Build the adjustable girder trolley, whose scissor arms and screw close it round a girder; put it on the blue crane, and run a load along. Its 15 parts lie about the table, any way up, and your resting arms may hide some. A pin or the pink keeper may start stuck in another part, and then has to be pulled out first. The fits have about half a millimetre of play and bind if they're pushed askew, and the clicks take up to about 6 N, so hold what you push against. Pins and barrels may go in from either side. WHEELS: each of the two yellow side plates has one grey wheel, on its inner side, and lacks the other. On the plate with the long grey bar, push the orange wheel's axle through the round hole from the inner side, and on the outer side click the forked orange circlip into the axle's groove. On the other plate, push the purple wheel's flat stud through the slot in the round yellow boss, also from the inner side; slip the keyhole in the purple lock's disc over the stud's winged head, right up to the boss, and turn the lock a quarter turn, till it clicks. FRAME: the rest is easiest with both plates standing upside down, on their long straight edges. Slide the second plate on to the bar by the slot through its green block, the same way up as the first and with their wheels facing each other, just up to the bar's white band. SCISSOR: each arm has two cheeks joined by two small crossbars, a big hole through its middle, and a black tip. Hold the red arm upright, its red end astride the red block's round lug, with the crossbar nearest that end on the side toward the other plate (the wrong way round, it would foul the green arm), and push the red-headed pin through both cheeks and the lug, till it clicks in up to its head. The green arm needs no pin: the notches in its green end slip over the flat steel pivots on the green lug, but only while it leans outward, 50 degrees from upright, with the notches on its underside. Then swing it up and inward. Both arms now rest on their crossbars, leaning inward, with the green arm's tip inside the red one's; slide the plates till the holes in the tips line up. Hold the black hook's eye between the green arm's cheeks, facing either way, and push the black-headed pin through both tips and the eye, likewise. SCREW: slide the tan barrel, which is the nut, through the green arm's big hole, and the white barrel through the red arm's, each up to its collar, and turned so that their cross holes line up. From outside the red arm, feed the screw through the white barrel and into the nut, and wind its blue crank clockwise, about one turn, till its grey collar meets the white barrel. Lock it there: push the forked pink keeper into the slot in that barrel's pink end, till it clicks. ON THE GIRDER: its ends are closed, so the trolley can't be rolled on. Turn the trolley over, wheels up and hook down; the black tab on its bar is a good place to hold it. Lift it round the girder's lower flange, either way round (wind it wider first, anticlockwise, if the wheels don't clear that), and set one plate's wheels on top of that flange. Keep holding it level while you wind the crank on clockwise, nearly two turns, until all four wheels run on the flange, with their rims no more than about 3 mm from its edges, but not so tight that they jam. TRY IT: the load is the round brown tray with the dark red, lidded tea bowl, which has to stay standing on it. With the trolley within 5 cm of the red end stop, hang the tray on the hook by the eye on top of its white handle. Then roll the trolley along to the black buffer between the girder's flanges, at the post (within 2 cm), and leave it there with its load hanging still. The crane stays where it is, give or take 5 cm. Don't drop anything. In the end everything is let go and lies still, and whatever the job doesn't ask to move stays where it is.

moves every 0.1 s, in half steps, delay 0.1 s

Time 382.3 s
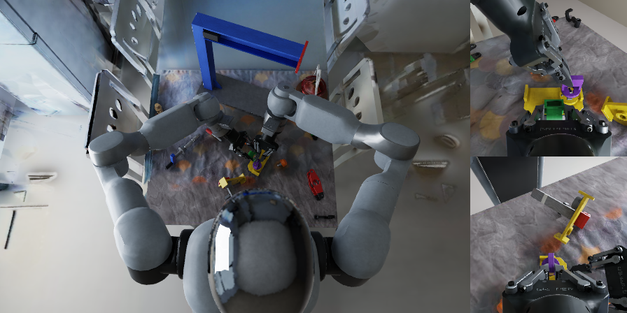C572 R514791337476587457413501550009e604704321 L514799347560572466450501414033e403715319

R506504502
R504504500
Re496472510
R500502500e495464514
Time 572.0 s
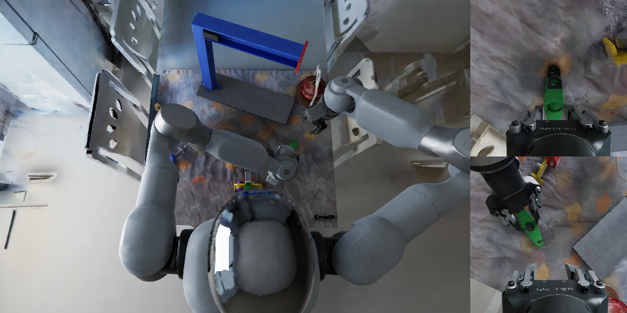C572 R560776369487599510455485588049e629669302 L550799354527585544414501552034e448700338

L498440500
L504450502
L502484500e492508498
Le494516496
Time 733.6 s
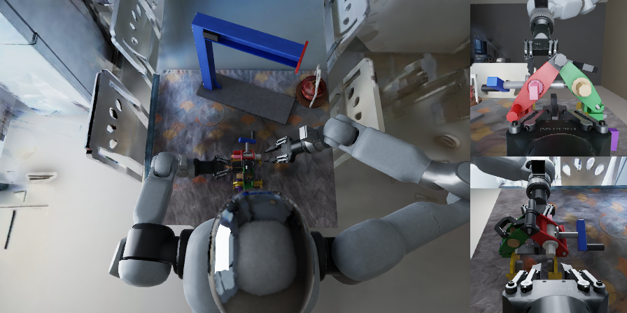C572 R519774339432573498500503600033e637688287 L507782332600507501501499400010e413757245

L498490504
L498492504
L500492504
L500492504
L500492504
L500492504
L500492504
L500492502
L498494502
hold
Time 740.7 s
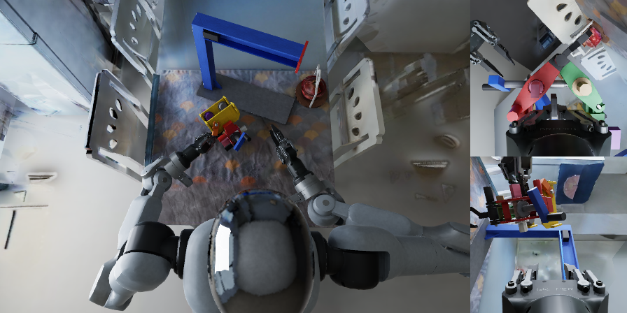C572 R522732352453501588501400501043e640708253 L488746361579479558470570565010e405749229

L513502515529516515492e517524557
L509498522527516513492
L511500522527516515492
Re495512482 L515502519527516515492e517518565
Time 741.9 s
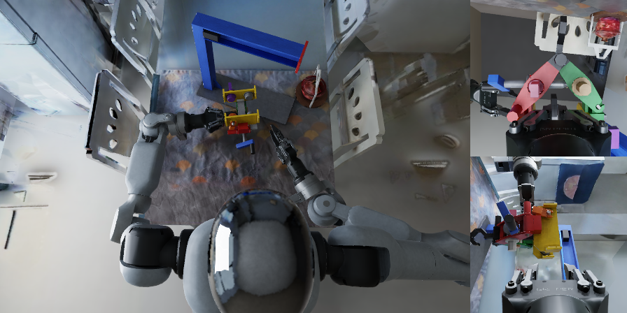C572 R522732352453501588501400501043e638711248 L502744368599487507494510599010e412755272

L515504511506506506492e517500529
L515500513506506504492e519500529
Re493512482 L511496514506504502492
Re493514478 L509502514506504504492
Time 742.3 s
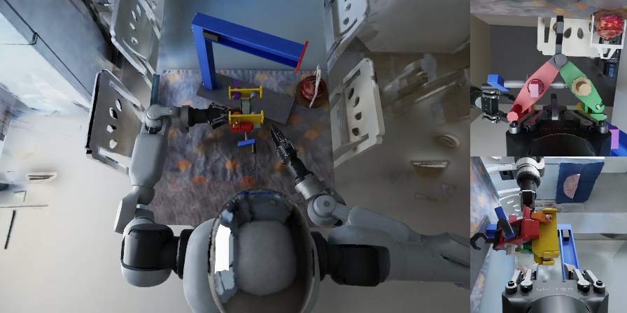C572 R522732352453501588501400501043e638712246 L505745369600491501500504600010e414754278

L513502511506506504492
L511500512504504502492
L504500510
Re496506492 L500502506
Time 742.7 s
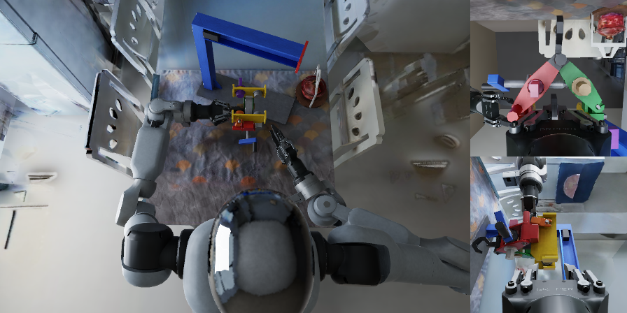C572 R522732352453501588501400501043e637713244 L507744370600494496504500600010e415753283

Re496506492 L500500506
L500500506
L500500506
L500500506
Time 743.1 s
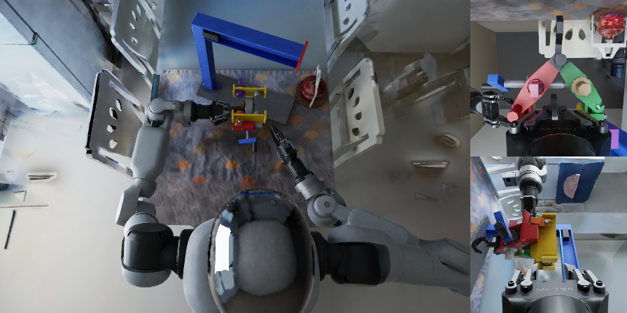C572 R522732352453501588501400501043e637714243 L507745370600494496504500600010e415753283

L500500506
L500500506
L498500504
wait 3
R493502514
R487502525
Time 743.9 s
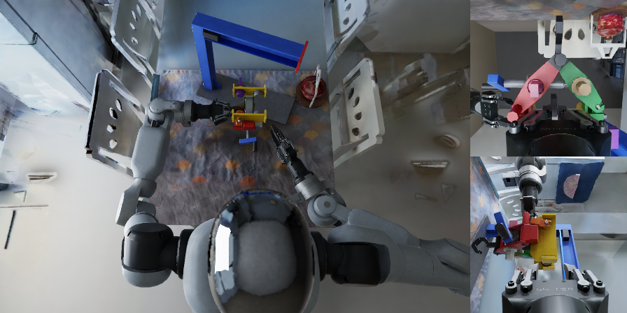C572 R521733352453501588501400502043e636715243 L507745371600494497503500600010e415753284

R487498527
R491498514e479534487
R493498512e477536479
R497500514
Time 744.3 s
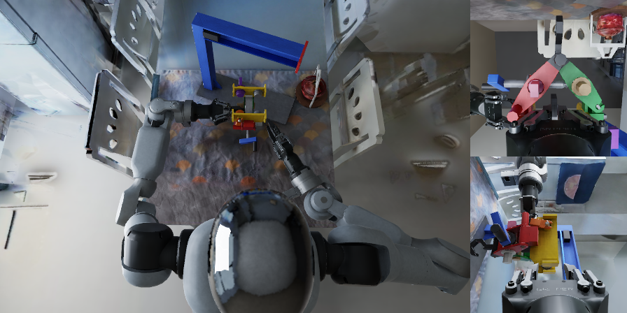C572 R519733356452501588501400501043e633721243 L507745371600493497503500600010e415753284

R497500512
R494498510
R495498512e479528489
R493500512e477532485
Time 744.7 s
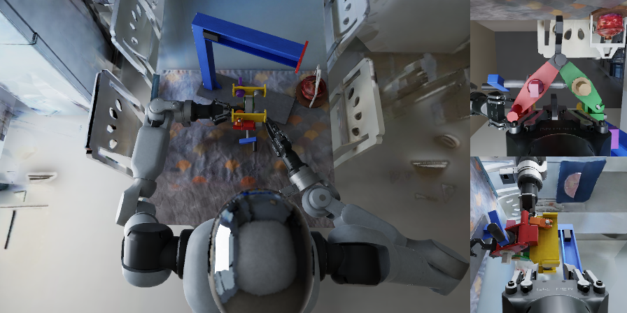C572 R518733358453501588501400501043e630725242 L507745371600493497503500600010e415753284

R498500510
R500500506
R500498504
R498498504e485516487
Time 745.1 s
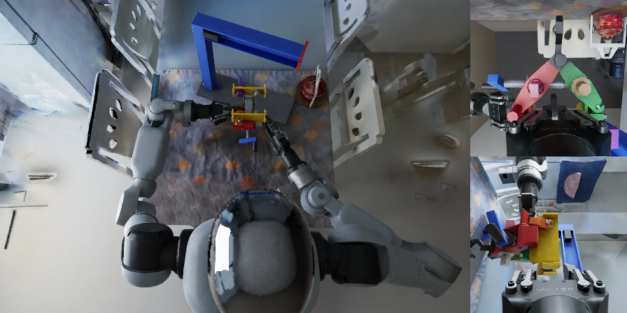C572 R517733360453501588501400502043e627729240 L507745371600493497503500600010e415753283

R498498504502500500460e485516485
R502500502502502502460
R502500500502500500469
R502500502500500500469
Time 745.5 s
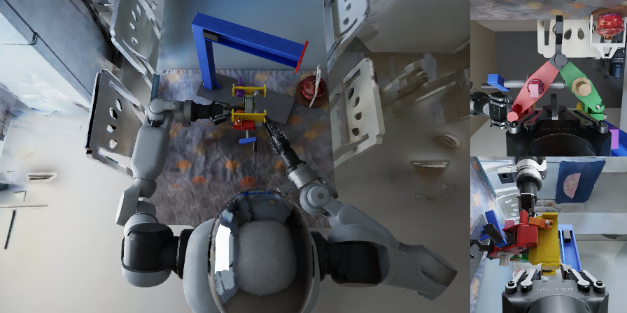C572 R517733360453500588501400501032e625731239 L507745371600493497503500600010e415753283

R502500502500500500469
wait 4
L500500500500500500514
L500500500500500500510
L502502500500500502507
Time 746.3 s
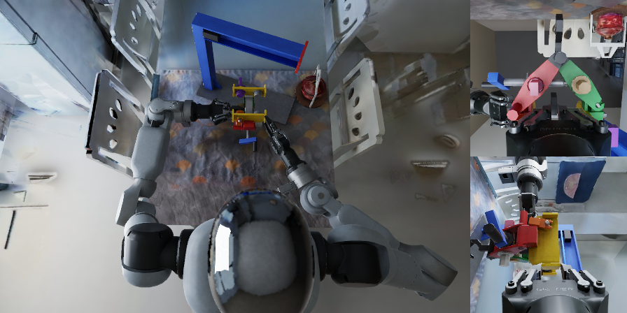C572 R517734360453501588501400501032e626731239 L507744371600493497503500600014e415753283

R498490498 L502504500
R498490498
R498492498 L502504498
R498492498 L474506499
R498492498 L452506500
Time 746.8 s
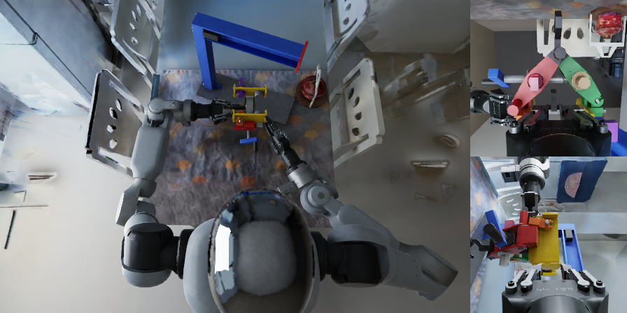C572 R517734360453501588501400501032e626731239 L506744371600493497503500600018e415753284

R498492498 L446508502
R498494500 L472510499
L476510499
L474510499
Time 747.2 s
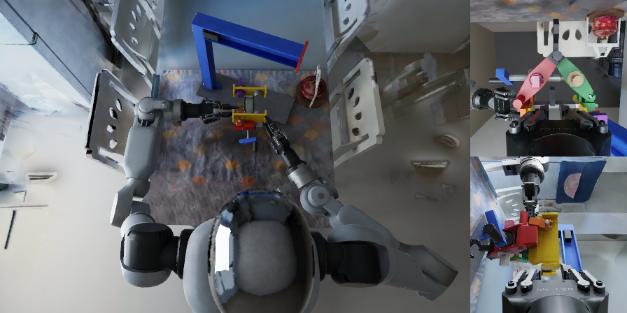C572 R517733360453500588501400501032e626731239 L498744371600493497503500600018e411751283

L472510501
L480508499
L482508499
L484508499
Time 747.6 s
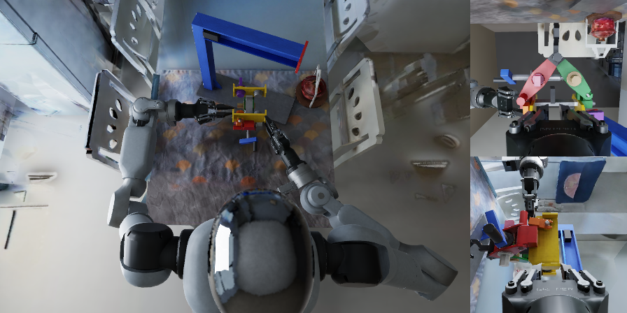C572 R517733360453500588501400501032e626731239 L493744371600493497503500600018e409750283

L484508501
L486508499
L490508496
L496508496
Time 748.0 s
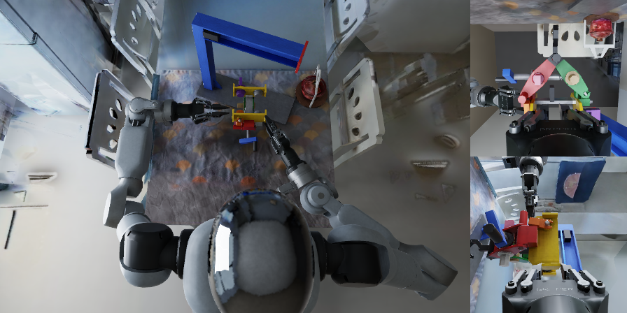C572 R517733360453500588501400501032e626731239 L490744372600493497503500600018e407749283

L500508498
L502508498
L500508498
L500508496
L502506496
L502506496
L502508498
L502508498
L502508498
L502506496
L502506496
L502506498
L502508498
L502508498
R513496527500508500490 L502506496
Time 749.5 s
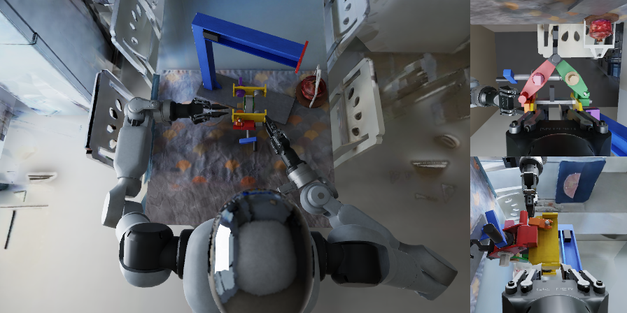C572 R517733360453500588501400501032e625732239 L489744372600493497503500600018e406749283

R526490553500514500490 L502506496
R526486553502514500490 L502506496
R527486555502516500490e456548506 L502508498
R529488563500518500490e442560507 L502508498
